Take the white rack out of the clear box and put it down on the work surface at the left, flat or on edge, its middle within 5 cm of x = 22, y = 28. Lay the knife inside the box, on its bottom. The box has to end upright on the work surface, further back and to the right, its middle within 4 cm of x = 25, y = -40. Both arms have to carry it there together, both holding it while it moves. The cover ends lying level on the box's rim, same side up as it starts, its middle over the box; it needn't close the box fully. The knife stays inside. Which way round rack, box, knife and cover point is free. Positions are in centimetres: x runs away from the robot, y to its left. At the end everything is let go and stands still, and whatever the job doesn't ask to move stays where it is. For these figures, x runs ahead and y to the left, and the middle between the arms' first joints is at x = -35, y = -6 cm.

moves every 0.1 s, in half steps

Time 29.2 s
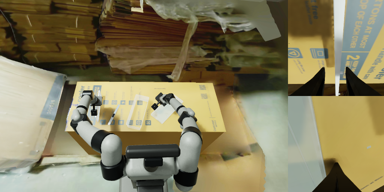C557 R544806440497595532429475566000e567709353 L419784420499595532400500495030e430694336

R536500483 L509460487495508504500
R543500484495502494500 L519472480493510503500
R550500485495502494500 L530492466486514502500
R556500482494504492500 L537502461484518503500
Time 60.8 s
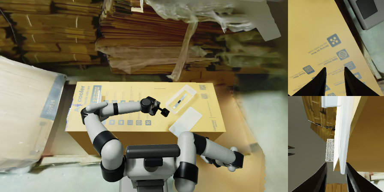C557 R590801361435502576505600502026e616712303 L522754384506600503452506413026e442686344

R498512496499506507500
R500514496497506508500e499520483
R503514496497504508500e499522483
R497514488496502506500
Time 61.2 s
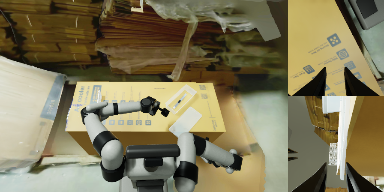C557 R591802362437498578501600503026e616715301 L522754384506600503452506413026e442686344

R493512486
R497508493
R500504496
R500504496
R500504496
R500504496
R500504496
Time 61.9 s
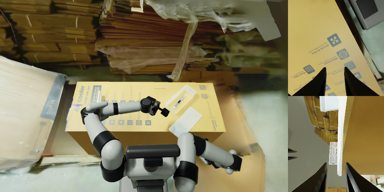C557 R590803361437499578500600501026e615716301 L522753384506600503452506413026e442686344

hold
hold
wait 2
R489504514
R481506525
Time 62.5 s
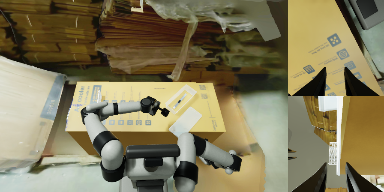C557 R589805361438499578499600500026e615717301 L522753384506600503452506413026e442686344

R476506529
R481498531
R488496530
R490494525
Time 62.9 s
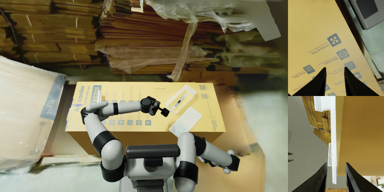C557 R585806365438499578499600500026e614718302 L522753384506600503452506413026e442686344

R490494520
R491494518
R491494518
R492494517e503504492
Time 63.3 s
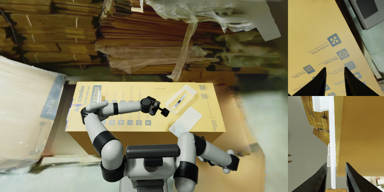C557 R584806367438500578499600500026e614719302 L522753384506600503452506413026e442686344

R492494517e502504490
R491498509
R491506495
R494500501499498498474
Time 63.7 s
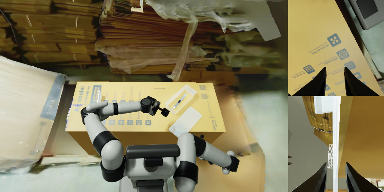C557 R584805369438499579500600501019e614720301 L522753384506600503452506413026e442686344

R495496503499498498474
R495496503502498499488
R499498503502500499495
R499498503502500499495
R499498503500500500495
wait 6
R500480500508500503495
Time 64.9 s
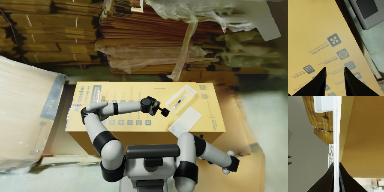C557 R583805369438499578499600501006e614720301 L522753384506600503452506413026e442686344

R500458500516500506495
R503436501520500506495
R507428501520500504495
R508424521512496501495
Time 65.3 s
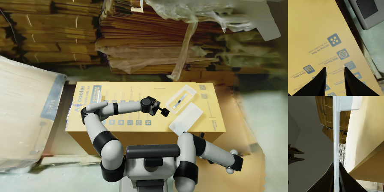C557 R582793370437488577496599512006e616714301 L522753384506600503452506413026e442686344

R507424543503494496495
R505438566498494496495
R506454577496494497495
R502470570495496498495
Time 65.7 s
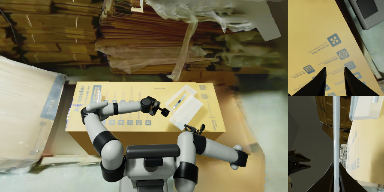C557 R582783381433491574498599510006e618706305 L522753384506600503452506413026e442686344

R500482571495496498495
R500488575
R499488578497496499495
R496492575496494500495
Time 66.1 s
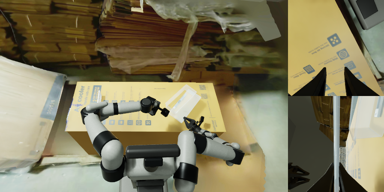C557 R582782395431495573499600505006e616710309 L522753384506600503452506413026e442686344

R498496574
R497496568498498501495
R492498544
R496498537
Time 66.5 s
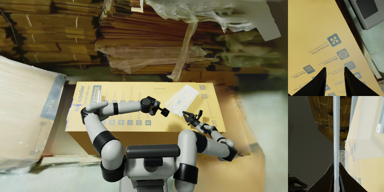C557 R581782406430497572499600504006e612716314 L522753384506600503452506413026e442686344

R501502535497498499495
R501500535
R498494532e484520514
R499496525e485518511
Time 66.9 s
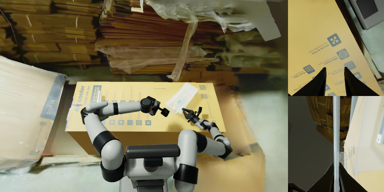C557 R581781413430498571500600503006e609719318 L522753384506600503452506413026e442686344

R499502516
R499508507496500502495
R498502510
R501496515498500501495
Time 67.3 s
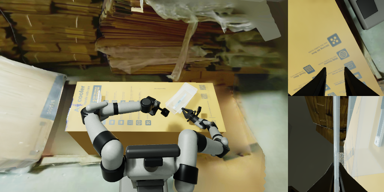C557 R581783414430499571499600501006e607721320 L522753384506600503452506413026e442686344

R501494517
R501496515
R501496511
R502496504
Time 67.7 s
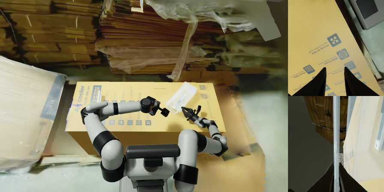C557 R580783416430499571500600501006e605721322 L522753384506600503452506413026e442686344

R504494503
R504494503
R504494503
hold
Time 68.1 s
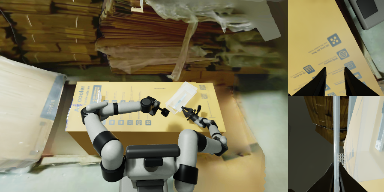C557 R581783416429499571500600500006e605722322 L522753384506600503452506413026e442686344

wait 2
R500508500
R499516498
R496518497
R492514497
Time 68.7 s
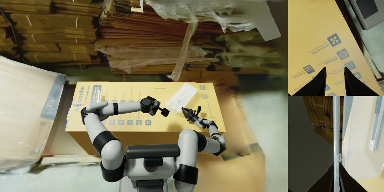C557 R581786416430500571500600500006e604723323 L522753384506600503452506413026e442686344

R496510500
R496508502
R496508502
R494504501
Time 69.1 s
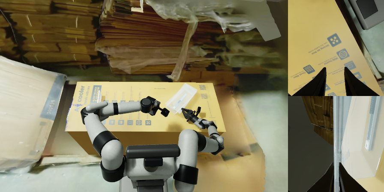C557 R581788416430500571500600500006e602724324 L522753384506600503452506413026e442686344

R496502500
R498504501
R498504501501500502528
R494500501501500502528
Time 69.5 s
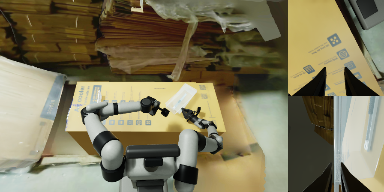C557 R581789416430500571500600500020e601725325 L522753384506600503452506413026e442686344

R495500498500498500522
hold
R497502499
R495502498
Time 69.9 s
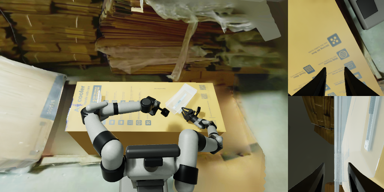C557 R581788416429500571500600500032e601724325 L522753384506600503452506413026e442686344

R497502499
hold
hold
hold
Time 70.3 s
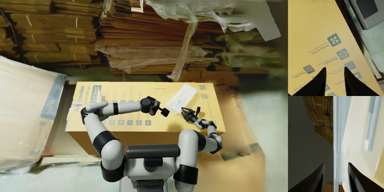C557 R581789416429500571500600500032e601725325 L522753384506600503452506413026e442686344

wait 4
R503500496
R507500492
R512502488
R519500484
R520502477
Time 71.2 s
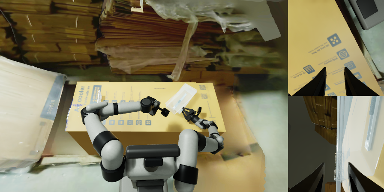C557 R583788415429499571500600501032e602724324 L522753384506600503452506413026e442686344

R522504472
R527500467
R528498467
R524498475
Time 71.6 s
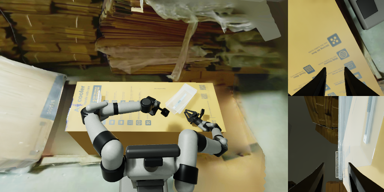C557 R588787410429499571500600501032e606722321 L522753384506600503452506413026e442686344

R525482473
R525464468
R526480476
R520502486497502495500
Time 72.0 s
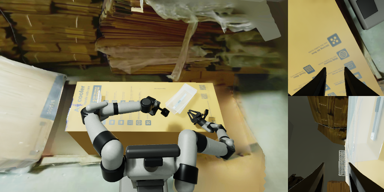C557 R592780406429498571499600502032e611717317 L522753384506600503452506413026e442686344

R501510493
R499512494
R500510496
R500508496
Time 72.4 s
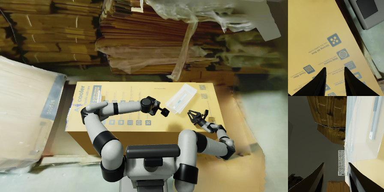C557 R592781406429498571499600502032e611717316 L522753384506600503452506413026e442686344

R500506496
R499504498
hold
hold
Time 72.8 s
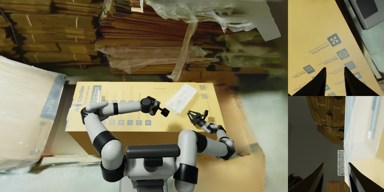C557 R592782405429499571499600501032e611717316 L522753384506600503452506413026e442686344

hold
hold
hold
hold
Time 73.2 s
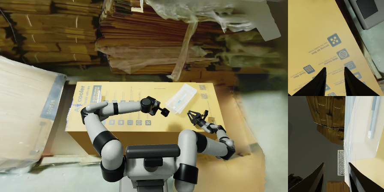C557 R592782405429499571499600501032e611717316 L522753384506600503452506413026e442686344

hold
hold
hold
hold
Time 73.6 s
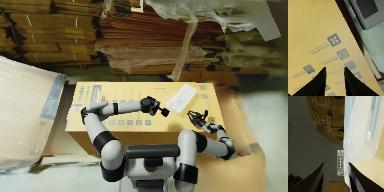C557 R592782405429499571499600501032e611717316 L522753384506600503452506413026e442686344

hold
hold
hold
hold
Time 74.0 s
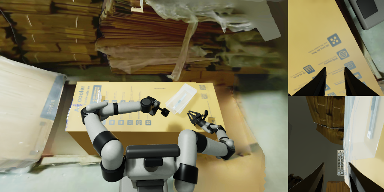C557 R592782405429499571499600501032e611717316 L522753384506600503452506413026e442686344

done
